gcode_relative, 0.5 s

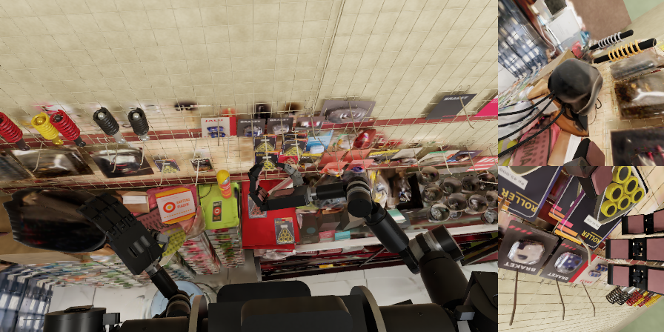R 542 -20 349, 74 36 -57, -11 89 43, 43, tips -28 91 160, -18 149 175, -37 154 137, -35 173 111. L 358 482 294, 94 1 -35, -11 -94 -33, 122, tips -34 -91 164, 69 -223 214, 64 -249 188, 62 -267 155. Camera 50 59 1447, 41 -1 -91, -5 -100 -1

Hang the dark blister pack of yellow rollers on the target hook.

T1 G91 G1 X1.9 Y0.4 Z-0.3 A0.2 B-1.1 C0.0 S82.5
T1 M100 (thumb) -2.2 -1.4 1.6
T1 M100 (index) 14.8 28.1 25.1
T1 M100 (middle) 29.4 45.9 37.6
T1 M100 (ring) 28.1 45.3 34.3
